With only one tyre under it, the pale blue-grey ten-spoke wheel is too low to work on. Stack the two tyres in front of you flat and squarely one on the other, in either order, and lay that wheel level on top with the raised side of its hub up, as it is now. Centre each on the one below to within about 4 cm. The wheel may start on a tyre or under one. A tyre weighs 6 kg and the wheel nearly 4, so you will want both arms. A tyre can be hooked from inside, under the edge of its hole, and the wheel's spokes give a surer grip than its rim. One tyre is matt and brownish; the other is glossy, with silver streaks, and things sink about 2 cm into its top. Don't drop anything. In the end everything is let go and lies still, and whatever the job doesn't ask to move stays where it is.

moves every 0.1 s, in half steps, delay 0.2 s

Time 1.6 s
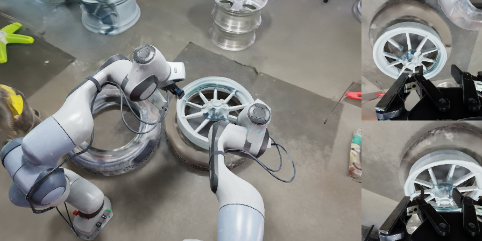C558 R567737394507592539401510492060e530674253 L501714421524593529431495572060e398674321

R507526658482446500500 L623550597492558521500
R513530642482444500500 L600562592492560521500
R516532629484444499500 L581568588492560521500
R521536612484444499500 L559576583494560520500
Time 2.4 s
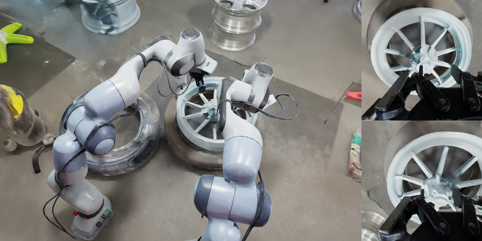C558 R572750427495597522418509443060e538682297 L525735444516598510479493598060e424688360

R539552537485444500500 L483606563495560518500
R536550521487448501500 L472602557495556518500
R535546513487452501500 L462594551496552515500
R528532507492464502500 L465568538497540512500
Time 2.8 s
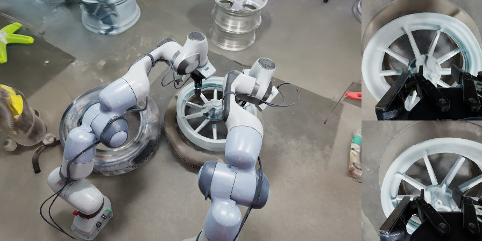C558 R578759432493599511437505422060e542691311 L524753453508600503509497600060e431699371

R521520501495472503500 L471544527498532510500
R510504502496482502500 L483516517501520506500
R504494503498490501500 L491498509502512504500
R499488503498494501500 L495488504502508504500
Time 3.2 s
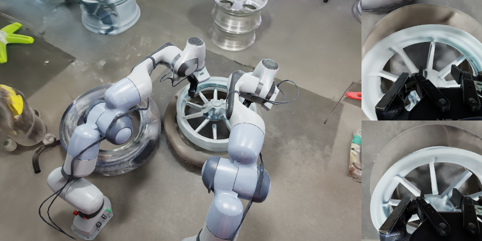C558 R583767432491599505453500412060e546696316 L519767459502600499529500596060e432705376

R499488503 L495486503501506502500
R501490502 L495488503501506502500
R502492504 L496490502501506502500
R504494503 L496492502
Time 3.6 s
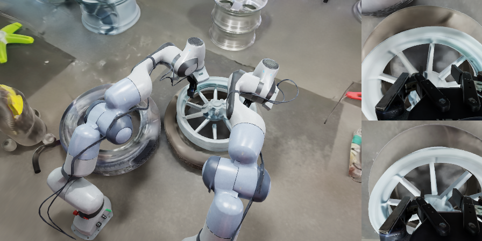C558 R582766432491599505454500411060e546697317 L519767459501600499530500595060e432705376

R504498503 L498496501
R505500502
hold
hold
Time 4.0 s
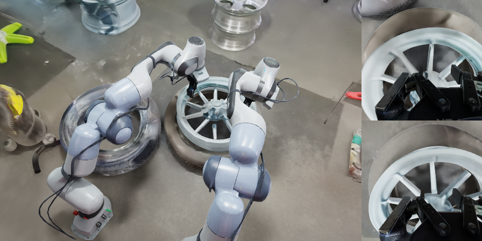C558 R583766433490599504455500411060e547697317 L518765459501600500532500595060e432705376

hold
hold
hold
hold
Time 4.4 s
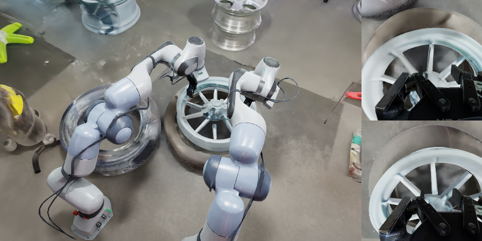C558 R583766433491599504455500411060e547698318 L518766460501600499532500595060e432705377

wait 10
R498514496 L501514497
R498530492 L501530497
R498560490 L501560493
R498586490 L503586492
R498590490 L500590491
R494596492 L497596493
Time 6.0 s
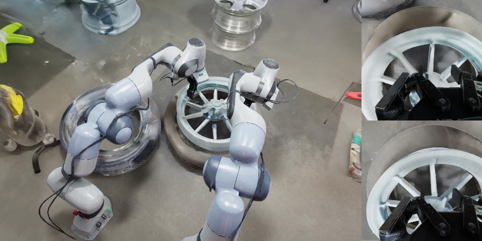C558 R583769432491600503455499411060e547698318 L519769459501600499533501594060e432705377

R491596495 L493596494
R493580499 L492576497
R494576501 L491572500
R495572503 L491568500503494501500
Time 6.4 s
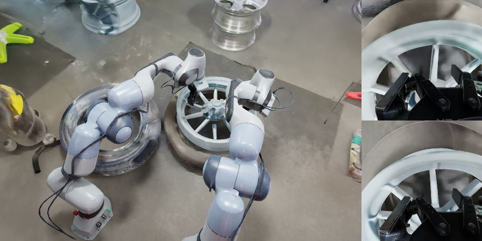C558 R582784431490600503454498411060e547698318 L520785458501600498534501594060e432706378

R495554504 L492548502503494501500
R497542504 L492538502503494501500
R497532504 L493528503504494500500
R500522504504498500460 L493518503504494500460
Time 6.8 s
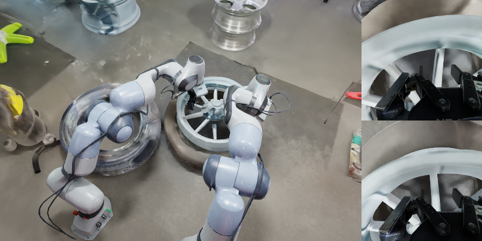C558 R581792431491600503455498411060e547699319 L520793457500600498535502594060e432707378

R500516504504498500460 L491512504504492500460
R500512504504500500460 L491508504503492501460
R500510504504500500460 L491506504503492501460
R495512494501500502470 L489506501503492501472
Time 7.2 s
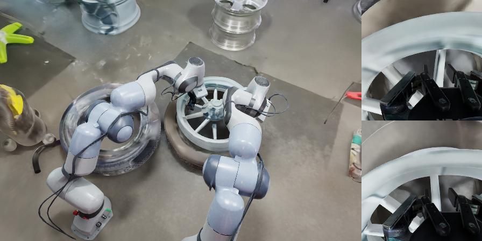C558 R582793432491600504455500411030e547700320 L520794458501600499535501594028e432707379

R490514483497500504481 L487506491499494503482
R490512483497500504483 L487506491499494503483
R490512483497500504483 L487506491499494503483
R490512483497500504483 L487506491499494503483
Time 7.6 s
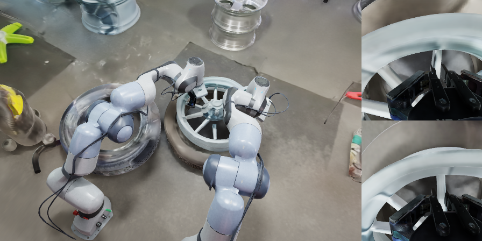C558 R583793433492600506456502410018e547700320 L521794459502600500535499594017e432707379

R490512483 L487506491499494503490
R490512483 L487506491499494503490
R490512483 L487506491499494503490
R490512483 L487506491499494503490
R490504483 L487498491499494503490
R490496483 L487490491499494503490
R490478483 L487472491499494503490
R490460483 L487454491499494503490
R490452483 L487446491499494503490
R490444483 L487438491499494503490
R491446485 L487438491499494503490
R491446486 L489440492499494503490
R492448488 L490442493501494502490
R493448490 L492442497501494502490
